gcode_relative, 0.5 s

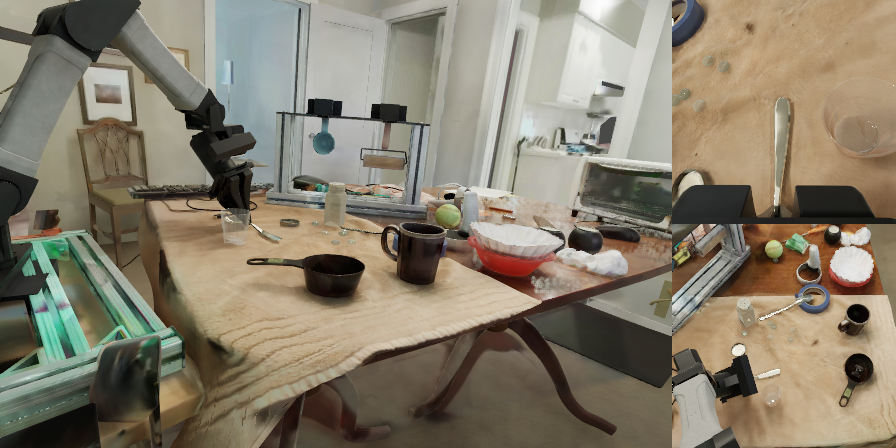R 399 134 23, 43 -56 -71, -90 -32 -30, 4. Camera 204 -655 232, 45 86 -25, 89 -45 8

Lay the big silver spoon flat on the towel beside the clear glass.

G91 G1 X-0.2 Y-0.7 Z-0.1 A-0.1 B0.2 C-0.1 S19.2
